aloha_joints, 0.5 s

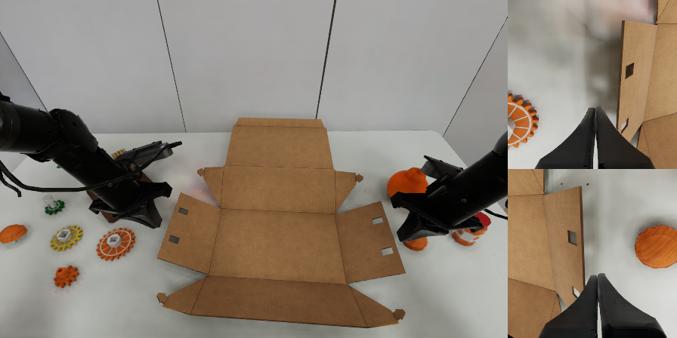R joints -12 100 -50 30 47 -30, 293 -285 66, 8 36 -93, -6 -93 -37, 0. L joints -6 107 -61 -28 46 17, 332 181 64, 2 -36 -93, -8 -93 36, 0. Camera 15 -16 491, 73 1 -68, -1 -100 -2
[-0.102, 1.862, -1.068, -0.485, 0.801, 0.289, 0.00, -0.202, 1.746, -0.868, 0.521, 0.826, -0.529, 0.00]

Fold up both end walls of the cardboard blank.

[-0.106, 1.870, -1.079, -0.500, 0.802, 0.293, 0.00, -0.205, 1.753, -0.879, 0.524, 0.825, -0.537, 0.00]
